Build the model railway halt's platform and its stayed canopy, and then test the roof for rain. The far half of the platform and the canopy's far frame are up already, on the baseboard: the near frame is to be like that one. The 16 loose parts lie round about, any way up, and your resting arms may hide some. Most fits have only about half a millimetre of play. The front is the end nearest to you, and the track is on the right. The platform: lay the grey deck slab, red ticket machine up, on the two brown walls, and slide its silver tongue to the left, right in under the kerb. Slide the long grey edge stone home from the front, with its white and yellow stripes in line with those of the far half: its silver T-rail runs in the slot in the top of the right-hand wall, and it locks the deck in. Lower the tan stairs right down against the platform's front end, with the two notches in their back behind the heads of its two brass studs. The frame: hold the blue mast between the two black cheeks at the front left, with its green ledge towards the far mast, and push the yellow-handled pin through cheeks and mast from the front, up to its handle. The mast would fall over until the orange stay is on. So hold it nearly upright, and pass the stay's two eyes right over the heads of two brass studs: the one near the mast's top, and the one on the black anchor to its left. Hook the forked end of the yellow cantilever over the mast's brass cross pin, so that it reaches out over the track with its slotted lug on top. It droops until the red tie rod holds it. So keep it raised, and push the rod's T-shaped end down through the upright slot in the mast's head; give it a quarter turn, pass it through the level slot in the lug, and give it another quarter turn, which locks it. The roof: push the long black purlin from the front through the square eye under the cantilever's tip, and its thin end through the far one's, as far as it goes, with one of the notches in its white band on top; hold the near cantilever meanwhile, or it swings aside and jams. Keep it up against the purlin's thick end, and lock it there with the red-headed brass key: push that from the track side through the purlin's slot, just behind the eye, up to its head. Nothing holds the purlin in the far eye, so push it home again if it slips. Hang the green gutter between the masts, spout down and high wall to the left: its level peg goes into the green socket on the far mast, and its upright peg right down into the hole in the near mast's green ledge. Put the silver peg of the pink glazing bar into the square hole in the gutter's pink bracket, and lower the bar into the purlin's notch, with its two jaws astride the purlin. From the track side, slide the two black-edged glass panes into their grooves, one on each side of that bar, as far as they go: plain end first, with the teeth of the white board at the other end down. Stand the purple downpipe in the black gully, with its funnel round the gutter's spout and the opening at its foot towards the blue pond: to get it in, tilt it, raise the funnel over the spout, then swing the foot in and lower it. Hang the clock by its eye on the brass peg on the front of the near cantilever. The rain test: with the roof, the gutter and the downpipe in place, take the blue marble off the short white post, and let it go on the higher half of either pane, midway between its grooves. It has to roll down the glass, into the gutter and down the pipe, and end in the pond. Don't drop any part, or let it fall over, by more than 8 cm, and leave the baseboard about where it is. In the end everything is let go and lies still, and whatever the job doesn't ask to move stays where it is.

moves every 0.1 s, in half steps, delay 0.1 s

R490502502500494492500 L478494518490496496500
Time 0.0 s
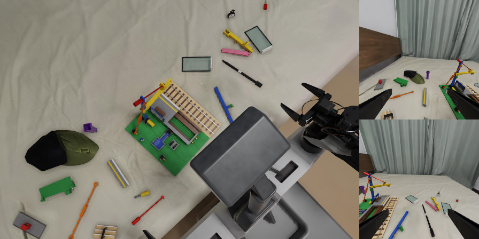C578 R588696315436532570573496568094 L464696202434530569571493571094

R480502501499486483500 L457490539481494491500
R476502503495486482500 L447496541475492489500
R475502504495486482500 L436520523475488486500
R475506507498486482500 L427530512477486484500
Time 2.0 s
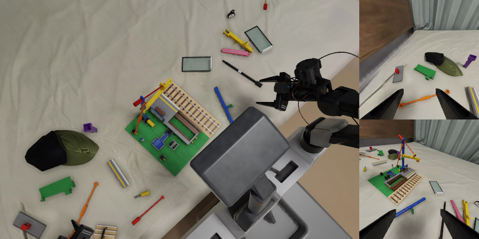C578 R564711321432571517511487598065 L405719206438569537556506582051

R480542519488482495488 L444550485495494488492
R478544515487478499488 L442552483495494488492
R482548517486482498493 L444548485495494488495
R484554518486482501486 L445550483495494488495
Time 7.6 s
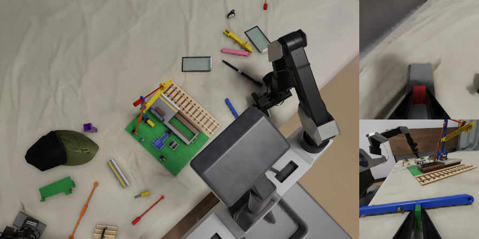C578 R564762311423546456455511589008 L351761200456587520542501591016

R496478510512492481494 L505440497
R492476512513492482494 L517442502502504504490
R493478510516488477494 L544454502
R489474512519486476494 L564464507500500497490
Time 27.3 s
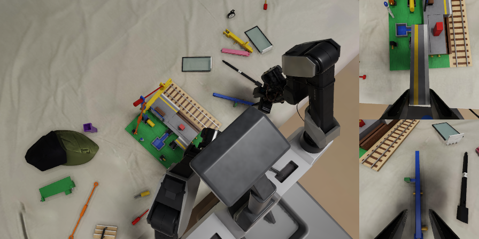C578 R574754325468594509527500596033 L518741263498600503570500572028

L576520520497500497490
L575526519497498497490
L570530518497498497490
L566534514
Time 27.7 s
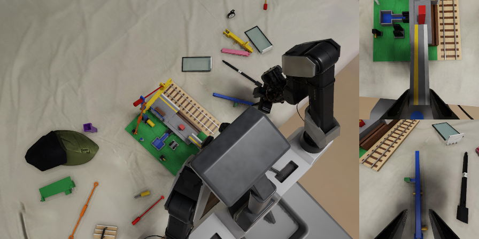C578 R574754325468594509527500596033 L531744267499600501568500574028

L557536511496500499490
L547532507
L539528508
L530520505499500499490
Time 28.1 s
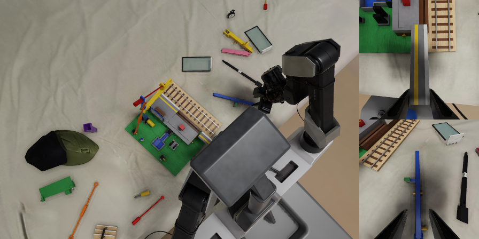C578 R574754325468594509527500596033 L541751270500600499567501574028

L516518506
L503514508
L496512510
L494510513
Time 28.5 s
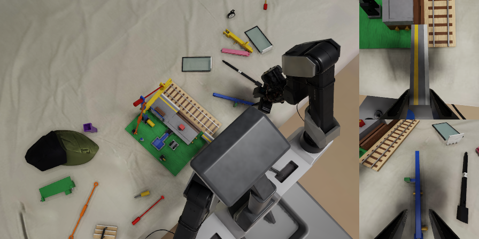C578 R574754325468594509527500596033 L543754271500600499568501574028

L494510513
L493512510
L495510509
L496504507
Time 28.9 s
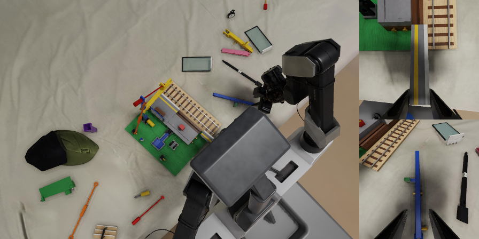C578 R574754325468594509527500596033 L542756273500600498567501574028

L497500506
L499498504
L499498504
L499498504
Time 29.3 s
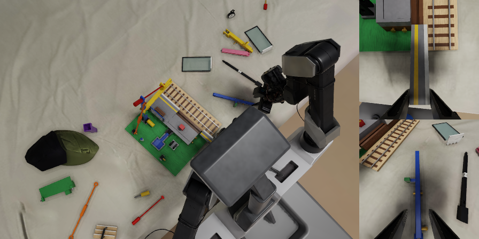C578 R574754325468594510527500596033 L542756273500600499567501574028

hold
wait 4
L497498503
L492496506
L490496508
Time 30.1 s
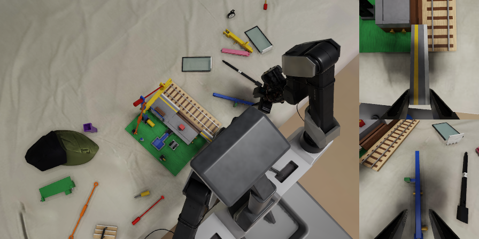C578 R574754325468594510527500596033 L542756274500600499567501574028

L490496508501498499490
L493498502
L490500496
L491506495
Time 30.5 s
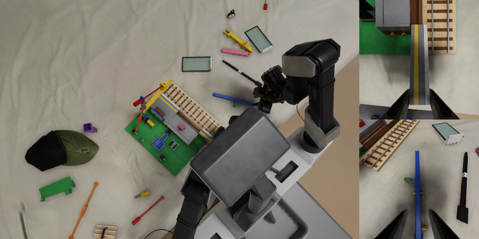C578 R574754325468594510527500596033 L541756274502600499567499574028

L494510497
L499512499503500508490
L500518497508500512490
L503520497511500515490
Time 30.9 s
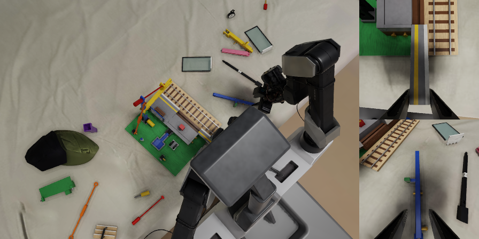C578 R574754325468594510527500596033 L540757275498600502567500574028

L504520496509500514490
L504518496511500512490
L504518493509500511490
L504512493505502507490
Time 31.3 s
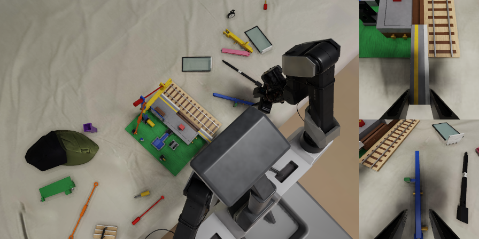C578 R574754325468594510527500596033 L539761275490599510566499575028

L500506497
L497502503
L493502507
L495502506
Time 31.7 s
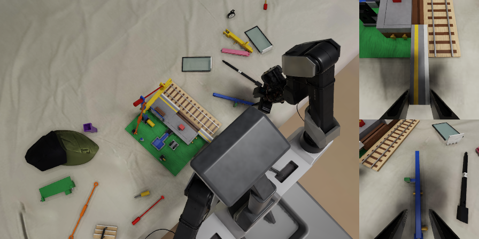C578 R574754325468594510527500596033 L539761275488599511567500574028

L497502503
hold
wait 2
L484502515
L465502530
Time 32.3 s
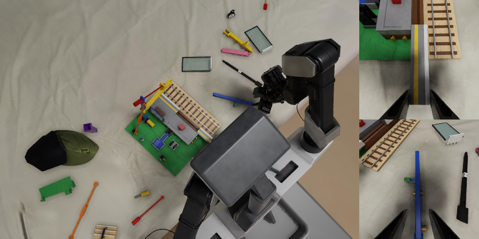C578 R574754325468594510527500596033 L538761276488599510568501574028

L454502542
L453500544
L472500526
L476502524
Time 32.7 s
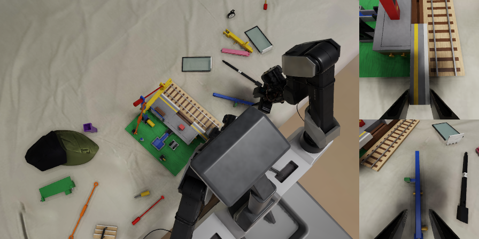C578 R574754325468594510527500596033 L530761283489599510567500574028

L473502524
L472502526
L480502519
L484502515
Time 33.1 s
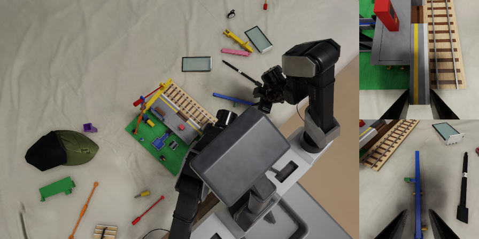C578 R574754325468594510527500596033 L527761287489599510567500574028

L485500514
L484500515
L485502514
L486502512
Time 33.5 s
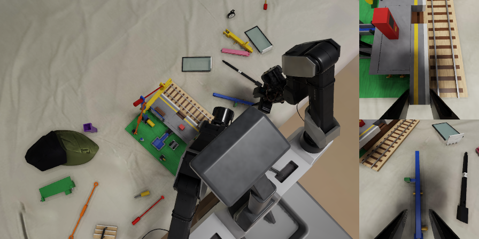C578 R574754325468594510527500596033 L524761288488599510567500574028

L486502512
L486502512
L492500509
L496500504
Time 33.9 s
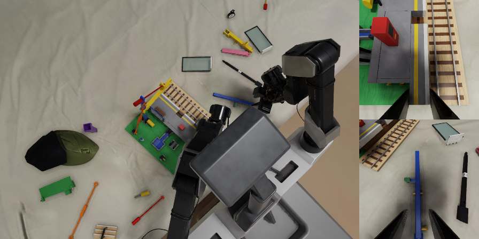C578 R574754325468594510527500596033 L522761290488599510567500574028

hold
hold
L500502500501500501514
L499502501501500501509
L499500501501498499507
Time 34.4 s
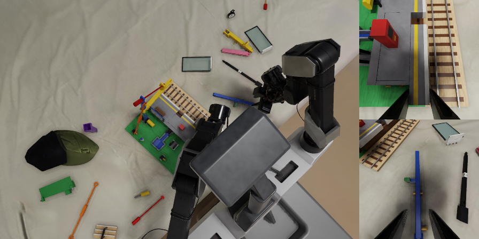C578 R574754325468594510527500596033 L522761291488599511567500574033

hold
hold
hold
L519500485
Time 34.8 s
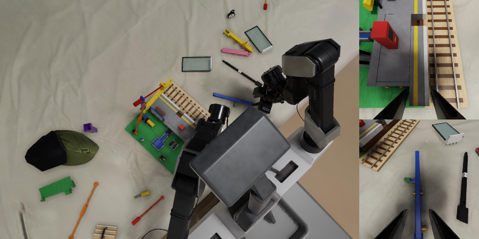C578 R574754325468594510527500596033 L522761291488599511567500574036

L533498473499500499500
L531496474
L519496490500504500476
L504498501500502500476
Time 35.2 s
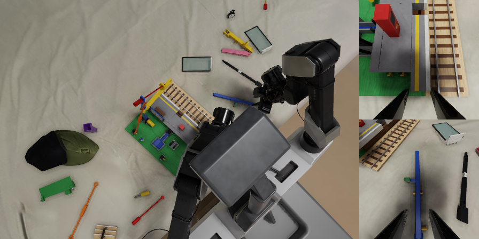C578 R574754325468594510527500596033 L526761287489599510567500574026

L500500503500500500487
L499500501
L497502500
hold
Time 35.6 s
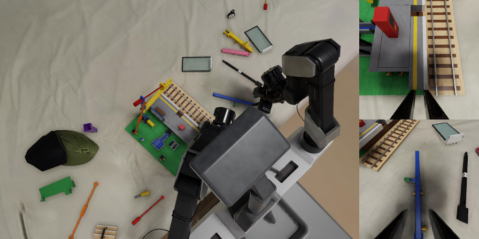C578 R574754325468594510527500596033 L526761288489599511567500575013

L490502508
L484500515
L480502517
L482504514
L486504509
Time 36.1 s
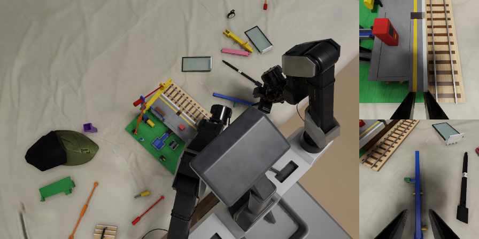C578 R574754325468594510527500596033 L522761291489599511567500574013

L489504509
L488504511
L488504511
L490504508
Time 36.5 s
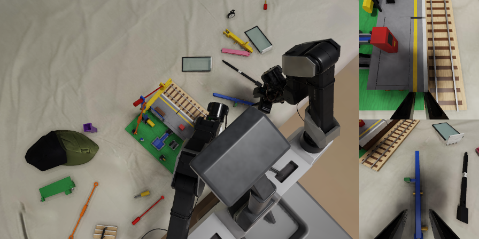C578 R574754325468594510527500596033 L520761293489599511567500574013

L495502503
L496502502
L496502502
L496502502
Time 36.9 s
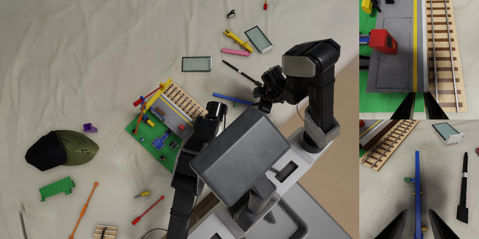C578 R574754325468594510527500596033 L520761293489599510567500574013

L496502502
L496502502
L496502502
L496502502
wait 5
L501472487500496500500
L504446471500492503500
L484446458500482503500
L472460453500474503500
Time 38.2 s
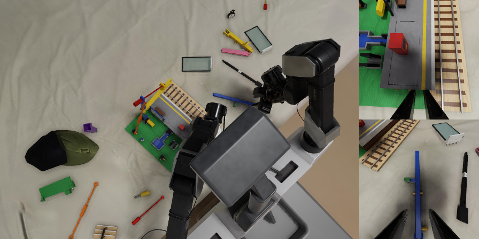C578 R574754325468594510527500596033 L517756289486599509561501580013

L477476463499482501500
L472482462497482503500
L463484451496472504500
L477488460497482503500
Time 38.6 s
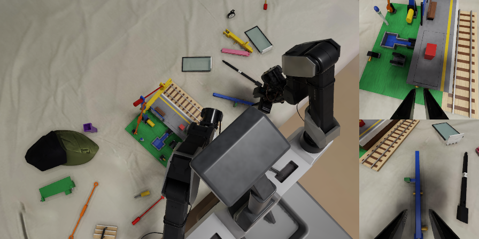C578 R574754325468594510527500596033 L510753280481598504545505589013

L473484465499482501500
L465486452497472503500
L472488462497480503500
L472488462497482503500
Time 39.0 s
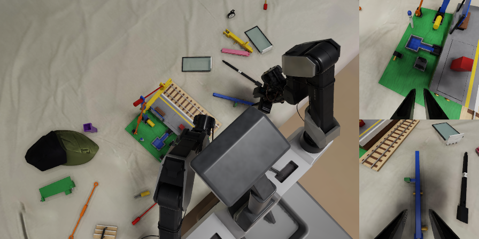C578 R574754325468594510527500596033 L503752274478598500532507595013

L466488454499474504500
L474490460497482503500
L474488463497480503509
L466488454497472503509
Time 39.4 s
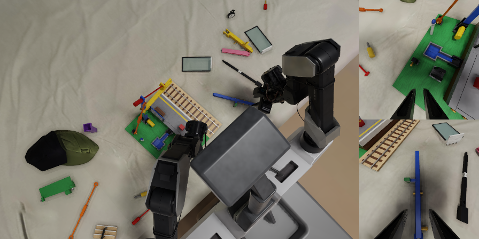C578 R574754325468594510527500596033 L496751267475597496516508598014

L474492460496482502505
L471492460497480503510
L466492454499472504510
L474492460496482502505
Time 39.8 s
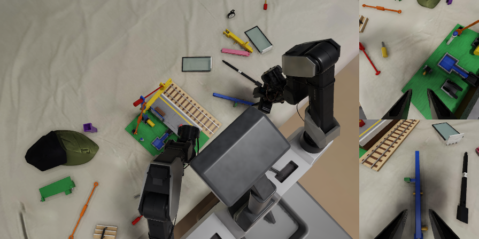C578 R574754325468594510527500596033 L489750260473596491498509600028

L471492463499480501510
L465494452497470503510
L474494460496480502506
L472494462496480502511
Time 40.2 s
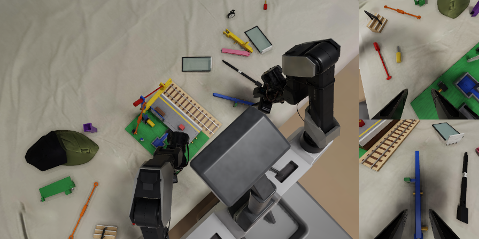C578 R574754325468594510527500596033 L480749252472595484479511597040

L466496454497472503510
L477496463497480500505
L474496463497480500510
L466498454497472503510
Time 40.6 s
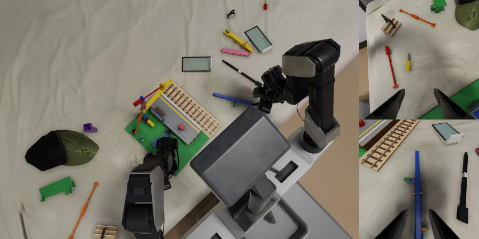C578 R574754325468594510527500596033 L474749245472594479464510593053

L475498462497480503506
L474498460499478501510
L466498454497472503510
L474498463496478502505
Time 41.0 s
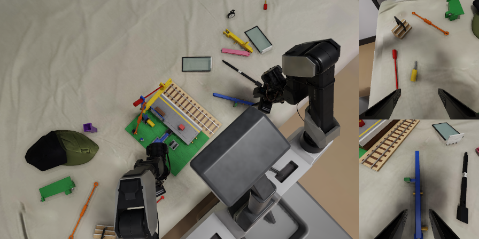C578 R574754325468594510527500596033 L466749236473592472447510584068

L474500463499478501511
L466502454499472501510
L475500462496478502506
L474500463497478503510
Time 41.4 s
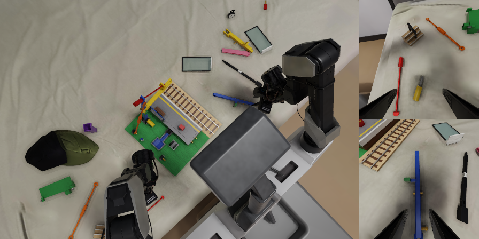C578 R574754325468594510527500596033 L458749229475591467434509574078

L468502455497472503510
L474502463497478500505
L473502465499478501507
L467504456499472501507
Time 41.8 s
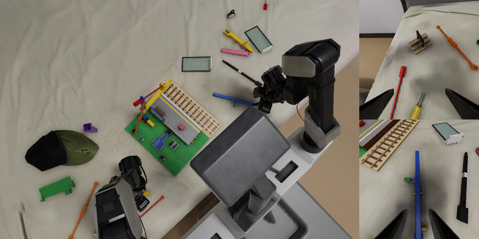C578 R574754325468594510527500596033 L452749223478590462424508565089

L477502463499478501500
L475506464497476503500
L469508456497470503500
L475506464497478500500
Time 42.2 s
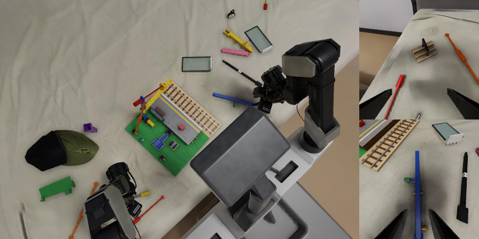C578 R574754325468594510527500596033 L444750215482589458412505548094

L473508465499478501500
L467510459499472501500
L476508467499478501500
L479508470499478501500
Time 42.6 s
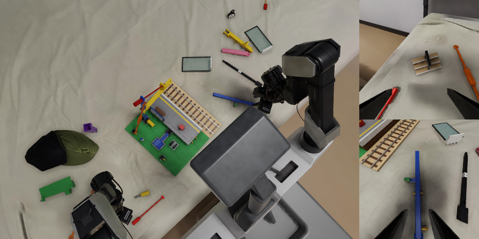C578 R574754325468594510527500596033 L437751207487588454406503533094

L477510471499478501500
L474510469499478501500
L489508482499486499500
L494506486499488499500
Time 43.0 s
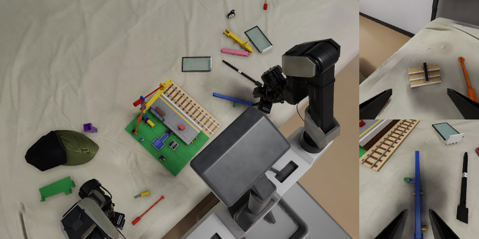C578 R574754325468594510527500596033 L432752202490587451402501521094

L494506486501490499500
L494506486501490499500
L497506489500490497500
L498506493500492497500
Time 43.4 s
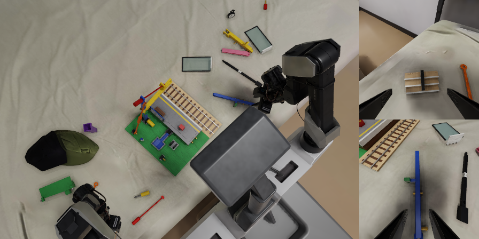C578 R574754325468594510527500596033 L429753199493587451401500514094

L498506493500492497500
L500506494500492497500
L498506493500494500500
L503504497
